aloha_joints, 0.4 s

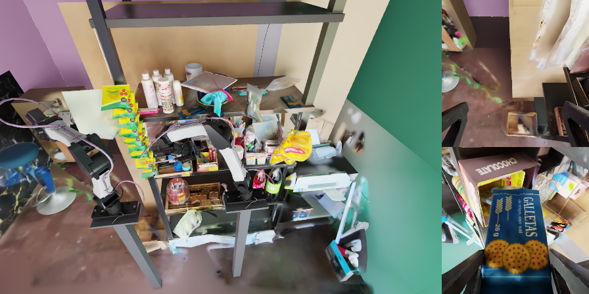R joints 70 112 91 -93 45 -8, 209 -76 566, 56 -51 -65, 80 14 58, 59. L joints 50 67 68 -49 41 34, 273 470 692, 83 -2 -56, -1 -100 3, 90. Camera -606 -110 1281, 75 -10 -65, -13 -99 0
[0.879, 1.173, 1.195, -0.858, 0.710, 0.588, 1.00, 1.226, 1.956, 1.585, -1.616, 0.780, -0.132, 0.66]

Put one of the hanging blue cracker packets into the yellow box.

[0.879, 1.173, 1.195, -0.858, 0.710, 0.588, 1.00, 1.218, 1.947, 1.535, -1.621, 0.808, -0.118, 0.65]
